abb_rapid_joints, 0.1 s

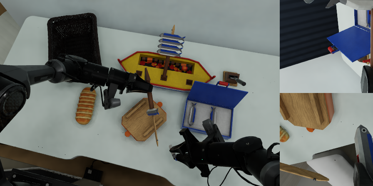R joints 13 98 -33 65 42 -2, 210 -106 151, -6 60 -80, -65 -63 -42, 19. L joints -13 123 -66 89 -63 60, 369 20 207, 6 -94 -34, 15 35 -93, 14. Camera 116 -16 823, 36 8 -93, 23 -97 0
T_ROB_R: MoveAbsJ [13.1,98.2,-33.3,65.2,41.6,-2.3], vmax, fine, tool0;
T_ROB_R: g_MoveTo 18.9;
T_ROB_L: MoveAbsJ [-13.2,123.0,-66.0,89.0,-63.2,59.7], vmax, fine, tool0;
T_ROB_L: g_MoveTo 13.6;

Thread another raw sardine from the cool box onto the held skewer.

T_ROB_R: MoveAbsJ [10.1,102.3,-32.3,71.4,50.7,-4.7], vmax, fine, tool0;
T_ROB_R: g_MoveTo 7.5;
T_ROB_L: g_MoveTo 0.0;
